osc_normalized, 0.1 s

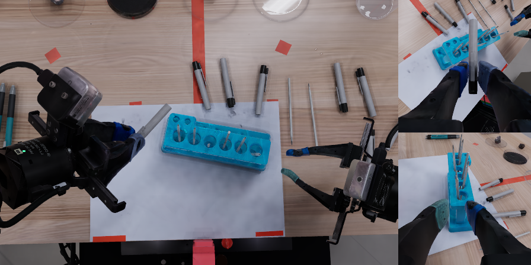R 192 -115 101, 34 91 -25, 94 -33 8, 18. L 221 77 184, 30 -70 -64, -63 -65 42, 9. Camera 157 8 698, 13 -1 -99, -3 -100 0

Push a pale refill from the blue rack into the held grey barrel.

[0.009, 0.020, -0.003, 0.000, -0.015, -0.001, 0.63, 0.000, 0.000, 0.000, 0.000, 0.000, 0.000, 1.00]
